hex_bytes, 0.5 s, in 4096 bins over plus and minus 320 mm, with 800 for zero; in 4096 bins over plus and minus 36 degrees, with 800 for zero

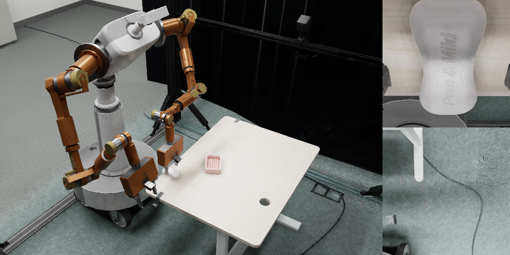R -176 1129 1141, 25 95 -17, -55 0 -83, 84. L -98 1247 1472, 0 100 -1, -53 -1 -85, 71. Camera 1294, 0 56 83, 100 0 0

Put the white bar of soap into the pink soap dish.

80080080080080080003A8128008807F77D07FA5F1
